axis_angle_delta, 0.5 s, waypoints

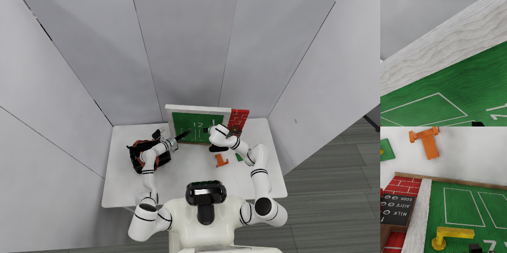R 486 -78 304, 53 2 -85, -3 100 0, 0. L 507 48 240, 60 -68 -43, -6 -57 82, 0. Camera -85 50 1371, 49 -1 -87, -6 -100 -2

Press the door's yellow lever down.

right position: 1.1 -0.2 -3.4; rotation: -0.16 -0.86 -0.48 1.2
left position: 2.8 -0.5 0.1; rotation: -0.57 0.80 -0.17 0.2
